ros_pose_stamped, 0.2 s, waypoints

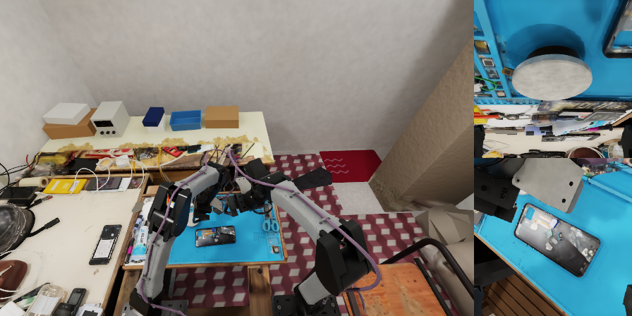R 286 -35 193, 14 53 -83, 47 -78 -42, 89. L 344 138 81, -11 52 -85, -99 -11 6, 86. Camera -123 -26 888, 69 -2 -72, -4 -100 -1
right_pose: {position: {x: 0.2862, y: -0.0351, z: 0.1928}, orientation: {x: -0.933, y: -0.212, z: -0.134, w: 0.256}}
right_gripper: {position: 0.0887}
left_pose: {position: {x: 0.3436, y: 0.1385, z: 0.0814}, orientation: {x: -0.710, y: 0.647, z: 0.224, w: 0.163}}
left_gripper: {position: 0.0858}

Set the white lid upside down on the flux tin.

right_pose: {position: {x: 0.2857, y: -0.0356, z: 0.1930}, orientation: {x: -0.934, y: -0.212, z: -0.134, w: 0.255}}
right_gripper: {position: 0.0894}
left_pose: {position: {x: 0.3411, y: 0.1385, z: 0.0934}, orientation: {x: -0.710, y: 0.648, z: 0.221, w: 0.167}}
left_gripper: {position: 0.0861}
